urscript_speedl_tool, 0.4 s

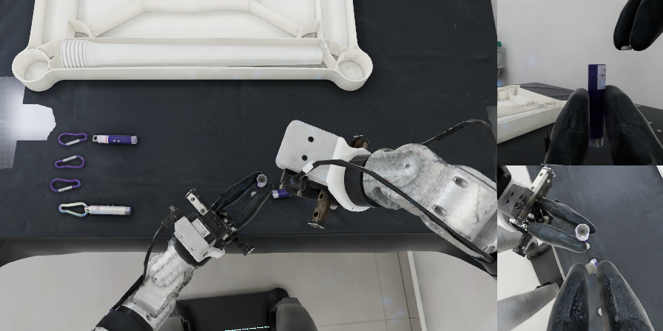R 71 540 129, -54 82 19, 32 0 95, 8. L 28 587 132, 70 -35 63, 66 -1 -75, 12. Camera 719, 3 96 26, 100 -3 0

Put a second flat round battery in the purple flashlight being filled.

speedl(in_tool([0.025, -0.008, 0.017, 0.00, 0.00, 0.00]), a=5) # right
rq_move(243) # right
speedl(in_tool([0.000, 0.000, 0.000, 0.00, 0.00, 0.00]), a=5) # left
rq_move(255) # left
